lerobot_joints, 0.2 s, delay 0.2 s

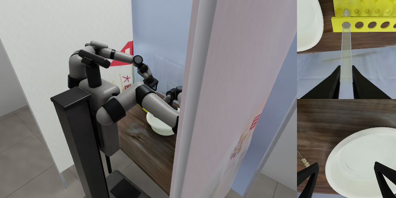R joints -16 82 -15 -142 -21 -47 -85, 307 -193 167, 0 -2 -100, 4 100 -2, 89. L joints -80 38 -77 -98 -56 -36 -45, 479 41 207, 41 -10 -90, 25 97 1, 17. Camera -433 -666 909, 63 53 -56, 64 -77 0
{"right_j1.pos": -16.4, "right_j2.pos": 82.5, "right_j3.pos": -15.1, "right_j4.pos": -142.3, "right_j5.pos": -21.1, "right_j6.pos": -46.5, "right_j7.pos": -85.3, "right_grip.pos": 99, "left_j1.pos": -79.6, "left_j2.pos": 38.2, "left_j3.pos": -77.3, "left_j4.pos": -97.9, "left_j5.pos": -55.9, "left_j6.pos": -35.9, "left_j7.pos": -45.4, "left_grip.pos": 19}

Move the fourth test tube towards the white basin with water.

{"right_j1.pos": -16.4, "right_j2.pos": 82.5, "right_j3.pos": -15.1, "right_j4.pos": -142.3, "right_j5.pos": -21.1, "right_j6.pos": -46.5, "right_j7.pos": -85.3, "right_grip.pos": 99, "left_j1.pos": -78.8, "left_j2.pos": 37.8, "left_j3.pos": -77.4, "left_j4.pos": -97.5, "left_j5.pos": -56.8, "left_j6.pos": -35.8, "left_j7.pos": -44.8, "left_grip.pos": 15}
